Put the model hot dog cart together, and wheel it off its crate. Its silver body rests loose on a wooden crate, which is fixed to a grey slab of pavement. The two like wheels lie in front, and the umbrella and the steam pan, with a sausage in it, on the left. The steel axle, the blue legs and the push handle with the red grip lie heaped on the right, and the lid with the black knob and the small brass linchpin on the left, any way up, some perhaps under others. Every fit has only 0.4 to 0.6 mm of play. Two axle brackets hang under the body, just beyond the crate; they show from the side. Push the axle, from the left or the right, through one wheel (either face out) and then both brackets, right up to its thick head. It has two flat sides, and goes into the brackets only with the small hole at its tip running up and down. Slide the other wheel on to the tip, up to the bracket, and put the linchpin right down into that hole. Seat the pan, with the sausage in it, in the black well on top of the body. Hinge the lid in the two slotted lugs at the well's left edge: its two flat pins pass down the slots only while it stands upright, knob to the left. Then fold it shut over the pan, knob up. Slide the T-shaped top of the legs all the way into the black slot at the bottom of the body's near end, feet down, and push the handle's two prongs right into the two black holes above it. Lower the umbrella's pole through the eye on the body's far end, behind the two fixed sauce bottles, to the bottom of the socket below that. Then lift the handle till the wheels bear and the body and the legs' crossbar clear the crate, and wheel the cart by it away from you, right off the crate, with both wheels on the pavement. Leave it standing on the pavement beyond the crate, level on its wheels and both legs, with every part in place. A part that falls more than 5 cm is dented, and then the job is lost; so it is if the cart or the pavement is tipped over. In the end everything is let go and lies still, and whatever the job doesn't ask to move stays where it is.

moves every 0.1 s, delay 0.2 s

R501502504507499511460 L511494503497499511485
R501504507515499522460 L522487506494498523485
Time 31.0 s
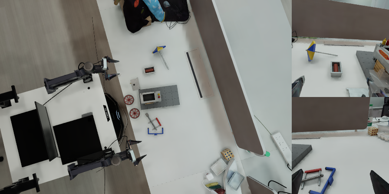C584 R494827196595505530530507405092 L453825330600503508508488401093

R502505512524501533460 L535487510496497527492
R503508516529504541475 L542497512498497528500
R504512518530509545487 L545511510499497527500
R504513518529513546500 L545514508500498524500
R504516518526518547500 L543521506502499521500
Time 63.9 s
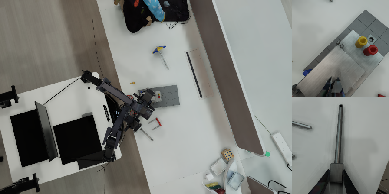C584 R485867227556563446431501428018 L503829280537583543578498437012

R500499498499500499483
R500499498
hold
hold
hold
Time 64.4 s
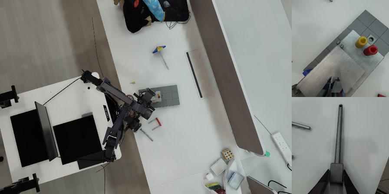C584 R485867226556562446430501428018 L503829280537583543578498438012

L500500500500500500520
L500500500500500500520
L500499501502501500515
L496500505504501502500
L495500505504501502500
L497499504503501502500
L497500503
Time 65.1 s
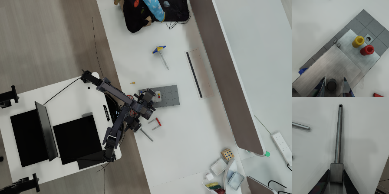C584 R485867226557562446430501428018 L504829279538583541579495439030

R502487496 L499500502
R503475491
R507466478497498515490 L500487499499502496500
R510465467494496530490 L499475497499504493500
R510468459497485543490 L497465495498506490500
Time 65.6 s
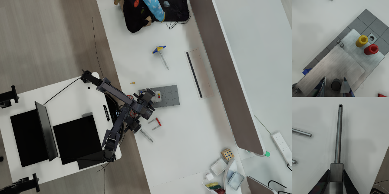C584 R486862224556563446431500428018 L503829279536583542578498438030

R507472459503474548490 L495460494498507488500
R504473474512461544490 L483481494499514491540
R501473489519453538490 L472502493501519494540
R497472509525448531490 L470513488501523495540
R495470520529447525490 L471515485500524495529
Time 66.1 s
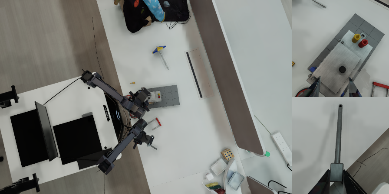C584 R490845205523590462466471411018 L496821278549580535568491427053

R492471531532445516490 L472521480500527495517
R491470536534445509490 L472527475501530494506
R491468539536445498490 L476535467502534493500
R492467539538447491490 L480539462502536491500
R493465540539449482490 L486539459502536489500
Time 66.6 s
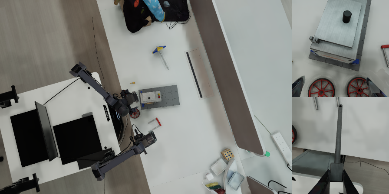C584 R488833212502599513545511411018 L478835273561578515531493405091

R494465540539450477490 L489537458502535487500
R495465538537455472490 L494525464501527487500
R496466536536459470490 L497516471501520489500
R497469530530468474490 L502503482499511493500
R498473525525476479490 L503497490498505496500
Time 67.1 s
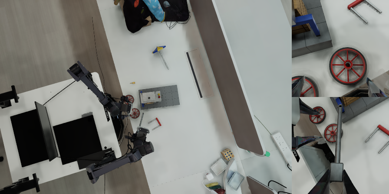C584 R484822225499581559594520474018 L469856259570571486481500402091

R499480517517486487490 L503495494498501497500
R500484512512492493490 L503496496
R500486509510495496490 L502496497
R500487509509496497490 L502496497
R500487509509497498490 L502497497
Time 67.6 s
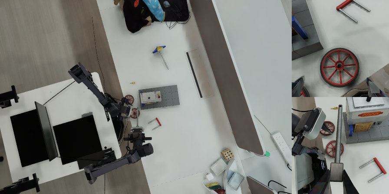C584 R483817230498569572600503500018 L469857256571568482474501403091

R500487509509497498490 L502498499
R499489508507497499490
R499492505505498499490
R500495503
R500497502
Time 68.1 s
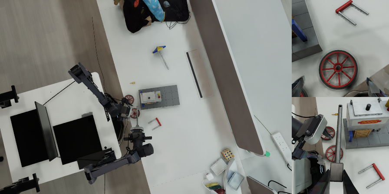C584 R483815232498564576600501502018 L470856255572567481474500403092

hold
hold
hold
L506509498
L512518496
L514521494
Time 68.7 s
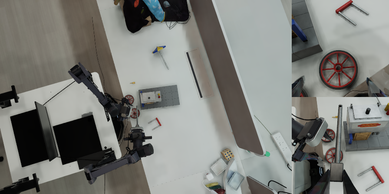C584 R483814232498563578600500503018 L470856255572567481474500403092

L513519494
L511515494
L509512494
L505506495
L502502497
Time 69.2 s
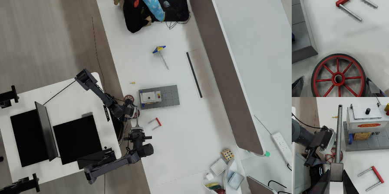C584 R483814232498563578600500503018 L476866254572567482475501403092

L500499498498501500460
L500499498499501501460
L499499498499501501460
L498500499499501501460
L499500499499501501460
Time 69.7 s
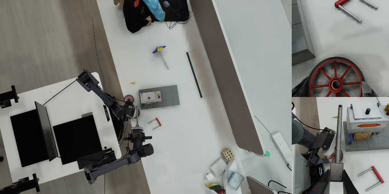C584 R483814232498563578600500503018 L477867253572566481475500403075

L499500499499501501460
hold
hold
hold
hold
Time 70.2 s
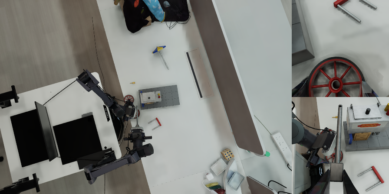C584 R483814232498563578600500503018 L477867253572567480474500403075

hold
hold
L500487501
L500474501
L484467497495497500490
L467469494490495502490
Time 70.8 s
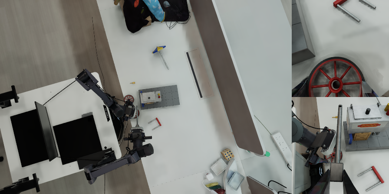C584 R483814232498563578600500503018 L476864253571567480474499404075

L451471497478490506490
L447471502468484509490
L464464510457480512490
L483458518451478514490
L500453524447479515490
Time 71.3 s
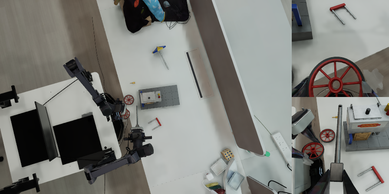C584 R483814232498563578600500503018 L458848252570564467486467407075

L506452525446482516490
L519451527447486514490
L529449529448489512490
L543459527460494509490
L551468523470499507490
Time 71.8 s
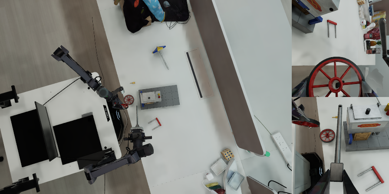C584 R483814232498563578600500503018 L461826266572543445524411462075

L548475510480501504490
L541479499486502501490
L523486485492502499490
L509491479496501499490
L503493485
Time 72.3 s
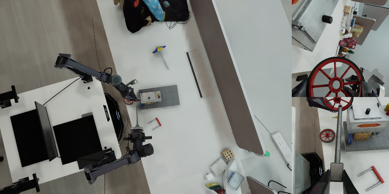C584 R483814232498563578600500503018 L482815273571528436536407499075

L504494495
L504495499
L504496500
L503496500
L503495499
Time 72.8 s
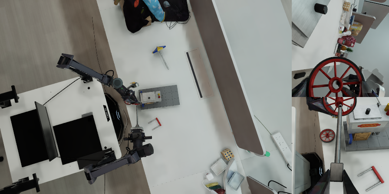C584 R483814232498563578600500503018 L482815268570527434536407500075

L503496499
L502498500
hold
hold
hold
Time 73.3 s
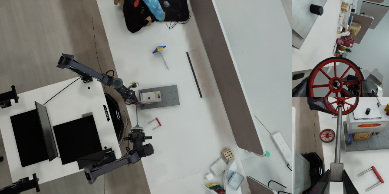C584 R483814232498563578600500503018 L483814268571526434535406501075

L500501500499500499490
L500502500497499497490
L499503501498499498490
L499502500
hold
hold
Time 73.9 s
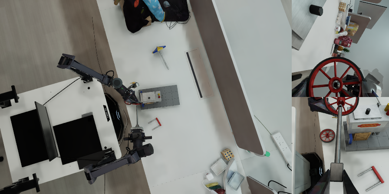C584 R483814232498563578600500503018 L483814268572523434533406503075

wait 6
L499500498
L499500496
L499500496
L499500496
L500500497
L500500497
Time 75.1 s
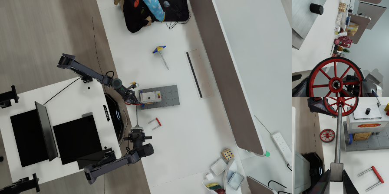C584 R483814232498563578600500503018 L483814268572523435533406503075

L501500495
L501500493
L502499491
L502498491
L501499492
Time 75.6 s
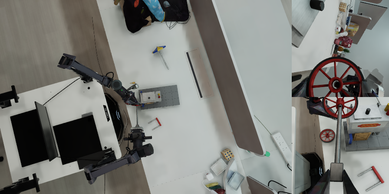C584 R483814232498563578600500503018 L483814266573523435533406503075

L501499496
L501499498
L501499499
L501499499
hold
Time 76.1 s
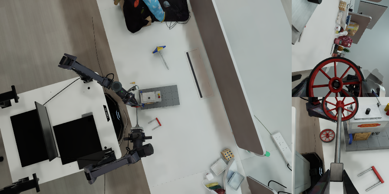C584 R483814232498563578600500503018 L483814264572523435533406503075

hold
R499500502 L500499496
R499500505 L500499494
R500501506 L501500495
R500501506 L501500495
R500501507 L501501494
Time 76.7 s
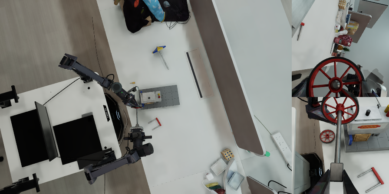C584 R483814233498562578600500503018 L483814262572523434533406503075

R500502506 L501501495
R500502506 L501501496
R500502507 L501501495
R500502507 L501501495
R500502507 L501501495
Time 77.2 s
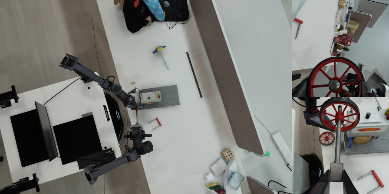C584 R483813236498562578600499503018 L483814259572523434532405503075

R500502507 L501501495
R500502506 L501501496
R500502506 L502501496
R500502507 L502501495
R500502507 L501501496
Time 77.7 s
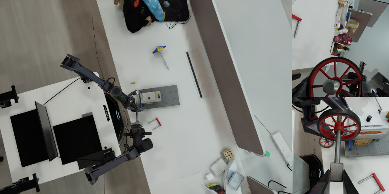C584 R483813239498563578600499503018 L483814256572523434533406503075

R500502507 L501500496
R500502508 L501500495
R500501506 L501500495
R500502503 L502501498
R501502501 L502501501
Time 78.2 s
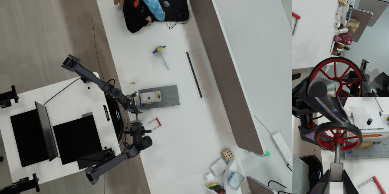C584 R483814242498562578600500503018 L483814253572523434533406503075

R501501501 L501500502
hold
hold
L501500502
hold
hold
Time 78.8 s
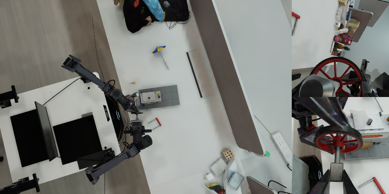C584 R483814243498563578600500503018 L484814253572523434533406503075

L500500500500500500518
L500500500500500500518
L500500500499500500515
hold
hold
hold
